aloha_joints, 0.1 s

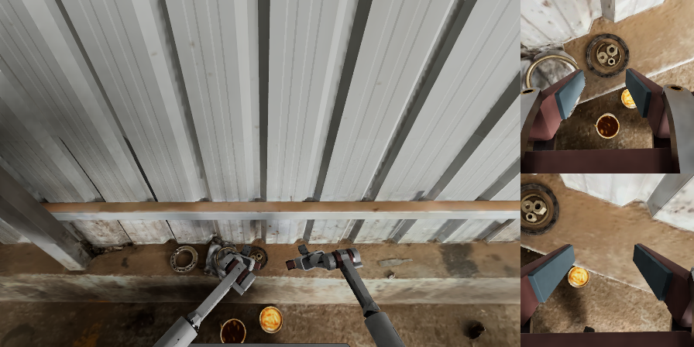R joints 108 -93 -103 -64 3 55 -8, 561 -145 90, 44 13 -89, 34 -94 3, 67. L joints -85 -110 126 -78 30 61 -21, 541 53 120, 43 -12 -90, -35 -94 -4, 50. Torso joints 384. Base. Camera 113 -1 1037, 70 1 -71, 0 -100 -1
[-1.476, -1.918, 2.204, -1.355, 0.527, 1.067, -0.359, 0.64, 1.886, -1.631, -1.798, -1.109, 0.052, 0.957, -0.138, 0.86, 0.384, 0.000, 0.000, 0.000]

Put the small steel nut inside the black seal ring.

done
